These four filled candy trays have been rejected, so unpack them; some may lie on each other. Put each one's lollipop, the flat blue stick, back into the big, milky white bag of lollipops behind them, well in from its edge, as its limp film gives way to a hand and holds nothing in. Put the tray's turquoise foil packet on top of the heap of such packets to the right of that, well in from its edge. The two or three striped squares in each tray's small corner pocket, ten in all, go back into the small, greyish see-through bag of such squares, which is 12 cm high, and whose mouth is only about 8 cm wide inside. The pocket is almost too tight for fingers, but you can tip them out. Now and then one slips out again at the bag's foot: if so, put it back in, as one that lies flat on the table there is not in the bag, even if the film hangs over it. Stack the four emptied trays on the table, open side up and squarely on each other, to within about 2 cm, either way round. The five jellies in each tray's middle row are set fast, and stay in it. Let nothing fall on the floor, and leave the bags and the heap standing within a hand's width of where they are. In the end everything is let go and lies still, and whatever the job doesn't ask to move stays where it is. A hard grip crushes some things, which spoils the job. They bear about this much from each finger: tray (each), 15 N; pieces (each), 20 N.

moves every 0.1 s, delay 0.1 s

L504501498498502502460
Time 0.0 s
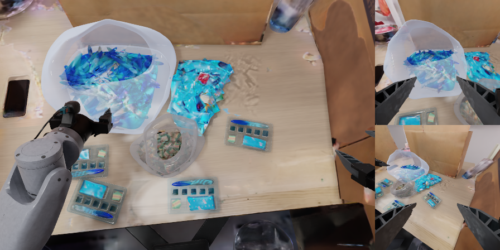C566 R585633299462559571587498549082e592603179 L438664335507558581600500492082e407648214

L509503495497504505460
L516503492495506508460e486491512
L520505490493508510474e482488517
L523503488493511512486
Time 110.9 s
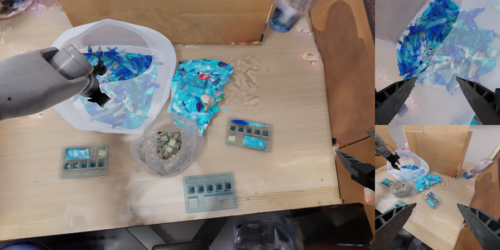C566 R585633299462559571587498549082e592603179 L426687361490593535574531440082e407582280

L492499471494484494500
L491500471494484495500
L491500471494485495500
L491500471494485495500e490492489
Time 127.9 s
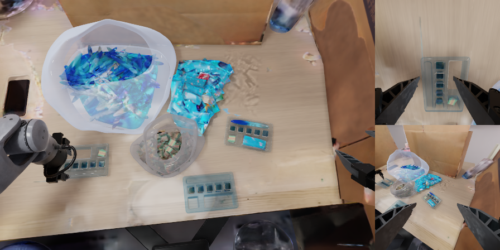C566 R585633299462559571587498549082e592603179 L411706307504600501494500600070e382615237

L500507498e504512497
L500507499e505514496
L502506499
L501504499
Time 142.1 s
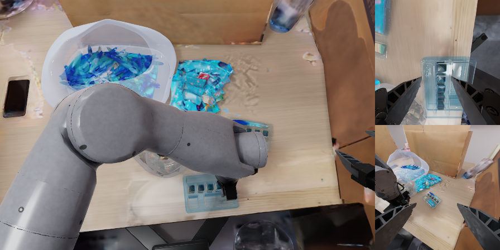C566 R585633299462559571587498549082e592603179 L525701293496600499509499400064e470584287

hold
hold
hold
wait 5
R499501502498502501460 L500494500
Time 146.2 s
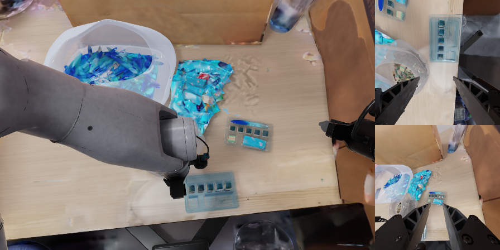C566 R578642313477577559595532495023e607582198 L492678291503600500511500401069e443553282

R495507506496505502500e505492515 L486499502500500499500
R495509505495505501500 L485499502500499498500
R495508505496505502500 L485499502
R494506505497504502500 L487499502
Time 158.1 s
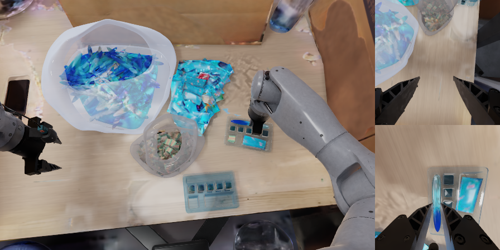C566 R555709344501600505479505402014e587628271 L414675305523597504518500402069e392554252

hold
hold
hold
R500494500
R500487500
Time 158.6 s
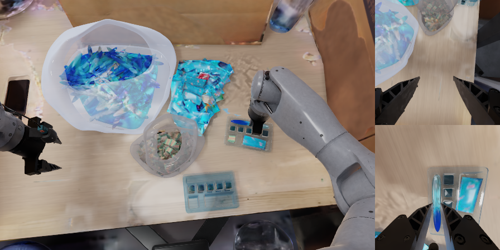C566 R555709343501600505479505402014e588627271 L414675305523597504518500402069e392554252

R496477502502498500500
R493472504504497500500
R490468504505495500500
R489466504505495500500
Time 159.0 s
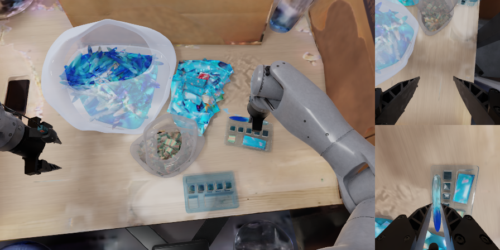C566 R552700344500600508483508402014e590625271 L414675305523597504518500402069e392554252

R485467506505494500500
R481470507506493500500
R483480505505495501500
R486489504504496501500
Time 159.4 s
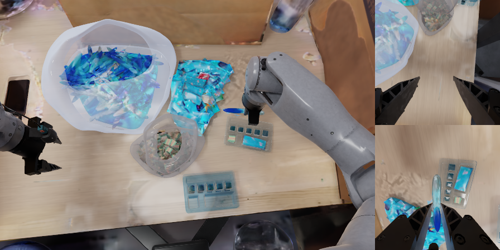C566 R546688346499599515491515401014e591621272 L414675305523597504518500402069e392554252

R488493504503497500500e500493505
R486493504503497500500e499493506
R488492504503497500500
R487494504503497500500
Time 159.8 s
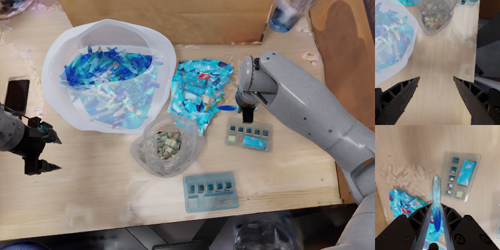C566 R541686347498598519495519402014e591620274 L414675305523597504518500402069e392554252

R485497504503496500500
R484498504503496501500
R484498504503496501500
R485498503503497500500
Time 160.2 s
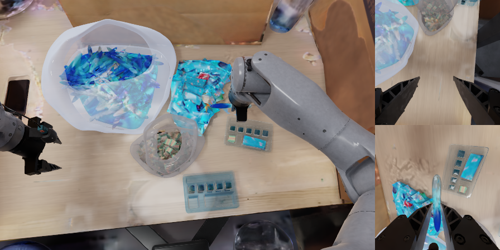C566 R535685349497597522500522403014e589620275 L414675305523597504518500402069e392554252

R484498503503497500500
R484498503503496501500
R484499503503496501500
R485499503503497500500
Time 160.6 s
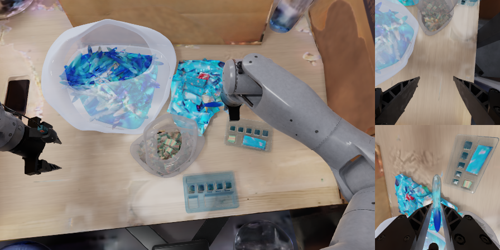C566 R530685350495596526504526404014e587622277 L414675305523597504518500402069e392554252

R485500503503497500500
R484499503503496501500
R484498503503496501500
R484499503503497500500e494498506
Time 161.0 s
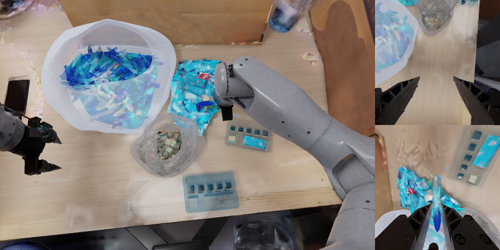C566 R524685351494595530509530405014e584623278 L414675305523597504518500402070e392554252

R484499503502497500500e494498506
R486498504502496500500
R486498504503496501500
R485499504503497501500
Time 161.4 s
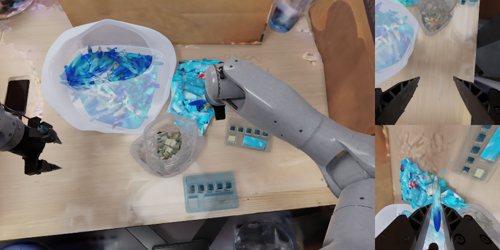C566 R518685353492594533513533407014e582623280 L414675305523597504518500402070e392554252

R484500503503497500500
R484500502503497500500
R485499503503497501500
R486498504503497501500
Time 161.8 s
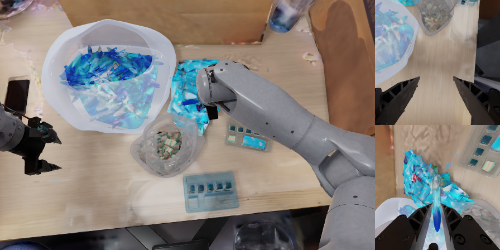C566 R512685354490593536517537409014e579624281 L414675305523597504518500402070e392554252

R485499503502496500500
R484500503502496500500
R484498504503497500500
R485498503503497500500
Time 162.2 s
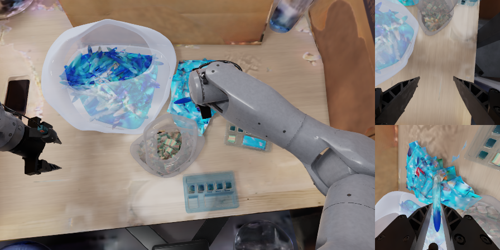C566 R506685356488592539521540411014e576625282 L414675305523597504518500402070e392554252

R485499503503497501500
R485499504503497501500
R485500503503497500500
R485500503503496500500
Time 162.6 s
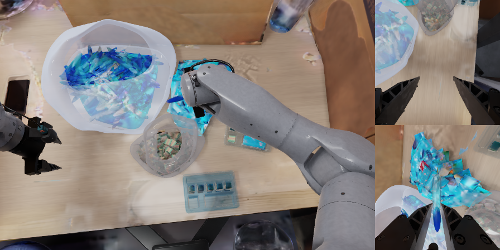C566 R501685357486590542524544414014e573626284 L414675305523597504518500402070e392554252

R485499503502496501500
R486498503502497501500
R485498504503497500500
R484498504503497500500
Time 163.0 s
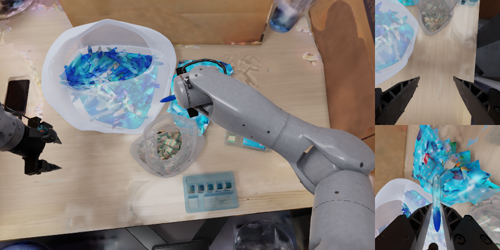C566 R495685358484588544528547416014e570627285 L414675305523597504518500402070e392554252

R484498503503497501500
R485498503503497501500
R486499503503496500500
R485500503503496500500
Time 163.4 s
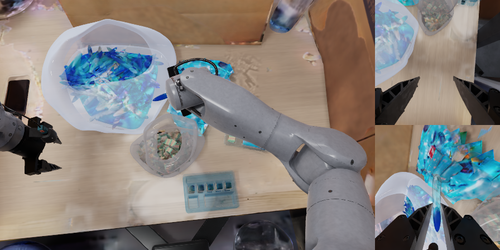C566 R489684360481586547532551420014e566627286 L414675305523597504518500402070e392554252

R485499503503497500500
R484499503503497500500
R485498503503497501500
R485498503502497501500
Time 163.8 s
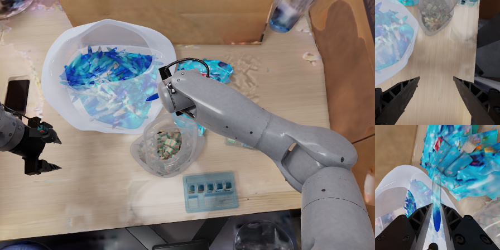C566 R484685361479584549536554424014e563628287 L414675305523597504518500402070e392554252

R485499504502497500500
R484498504503496500500
R484498503503496501500
R486499503503497501500
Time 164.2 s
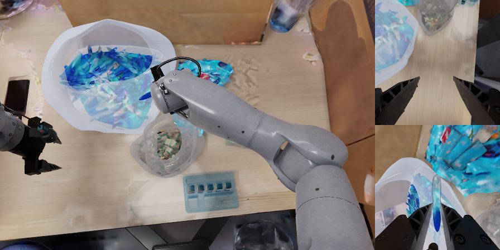C566 R478684363476583551539556427014e559628288 L414675305523597504518500402070e392554252

R486499503503497500500
R485499503503497500500
R484498503503497500500
R484499503503497500500
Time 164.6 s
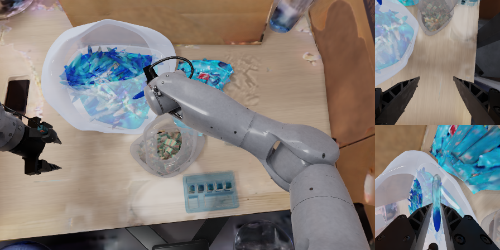C566 R472685364474580553542559431014e556629288 L414675305523597504518500402070e392554252

R485498503503497501500
R485498503502497501500
R485499503502496500500
R484498503503496500500
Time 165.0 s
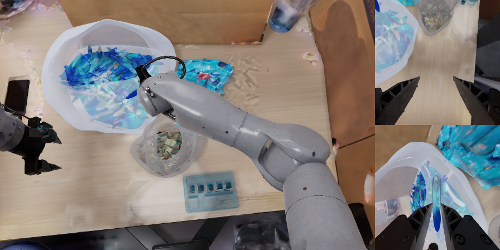C566 R466685365471578555544562435014e552629289 L414675305523597504518500402070e392554252

R485498504503497500500
R486499503503497500500
R485500503503497501500
R485501503503497501500
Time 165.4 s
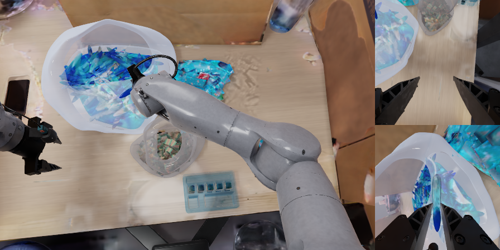C566 R461684367468576557547564440014e548629289 L414675305523597504518500402070e392554252

R485502503503497500500
R485502502502496500500
R485501502502497500500
R487502503503497500500
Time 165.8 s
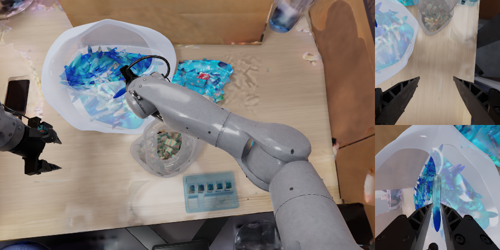C566 R455686368465574558550567444014e543629289 L414675305523597504518500402070e392554252

R486505502503496501500
R487507503503497501500
R488508501502498500500
R488507500502497500500
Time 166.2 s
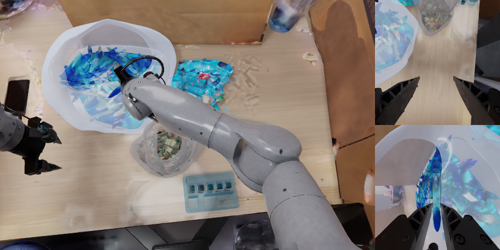C566 R450688370462571559552569450014e539629289 L414675305523597504518500402070e392554252

R492504500
R495505500
R493507501501498500500
R492508500
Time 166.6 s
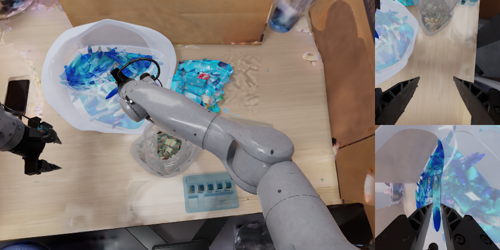C566 R447690370460570560553570453014e536630288 L414675305523597504518500402070e392554252

R494507500501499500500
R494506500502498500500
R495506500
R496506500
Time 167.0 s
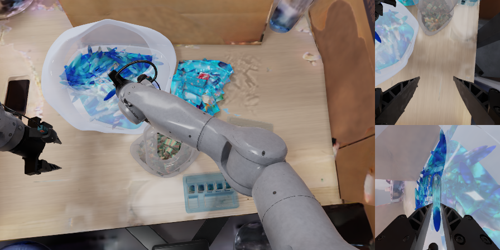C566 R445692371459569560554571455014e533630288 L414675305523597504518500402070e392554252

R495504500501499500500
R495504499
R497504499
R497504499500499500500
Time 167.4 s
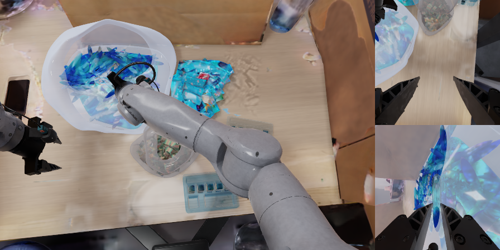C566 R443694371459568560554572456014e531630287 L414675305523597504518500402070e392554252

R497503500
R498503500
R498503499501499501500
R498503499
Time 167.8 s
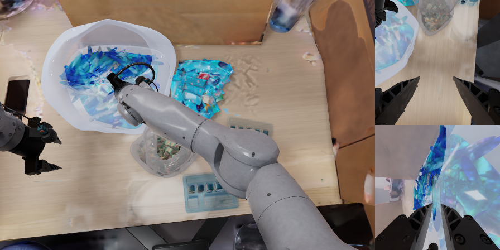C566 R442695371458568560555572457014e530630287 L414675305523597504518500402070e392554252

R499504500
R499503500
R497503499501499500500
R497503500
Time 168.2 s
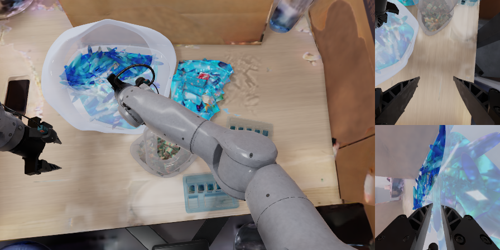C566 R442697371457567560555573458014e529631286 L414675305523597504518500402070e392554252

R498503499
R498503499
R498503500
R498502500500499500526
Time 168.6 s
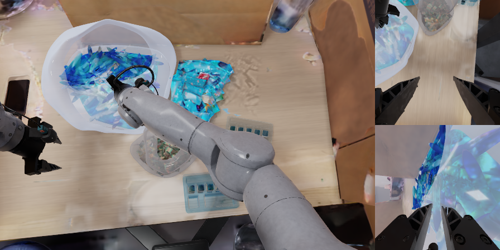C566 R441698371457567561555573459014e528631286 L414675305523597504518500402070e392554252

R498500499500499500526
R500499500500500500515
R500499500
hold
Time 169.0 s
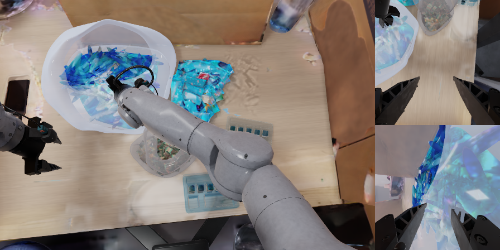C566 R441698371456567560555573459039e527631286 L414675305523597504518500402070e392554252

hold
hold
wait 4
R506493498
R512486496
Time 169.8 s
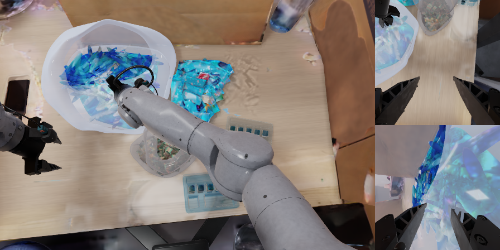C566 R441698371457567560555573459039e529631286 L414675305523597504518500402070e392554252

R523478494498499497540
R531473491496498494540
R525477496498498496528
R517486499499499497510
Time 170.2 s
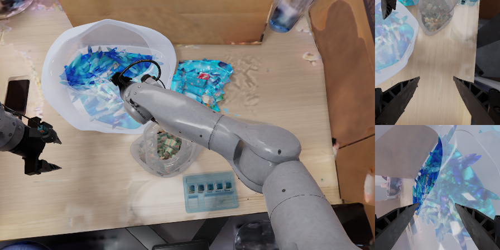C566 R450689367459572557560568457076e541629289 L414675305523597504518500402070e392554252

R514493497498499497500
R512492497498499498500
R513493497498499497500
R512492497498499497500
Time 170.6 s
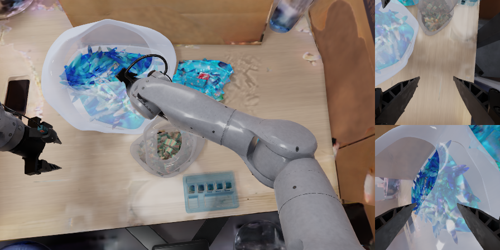C566 R456686366462575554563564456082e547627290 L414675305523597504518500402070e392554252

R512491497498498498500
R508494498
R510496498499500498500
R511497495498499497500
